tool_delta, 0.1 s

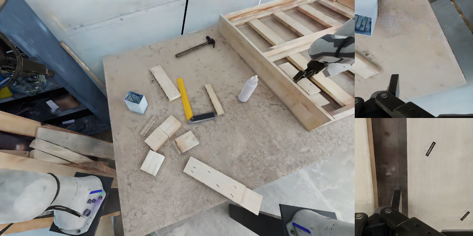R 704 668 591, 0 100 0, -94 0 -34, 88. L -485 299 352, 7 88 48, -99 0 13, 88. Camera 684, -6 88 48, 100 7 0

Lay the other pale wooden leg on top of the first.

R502501507500501500501
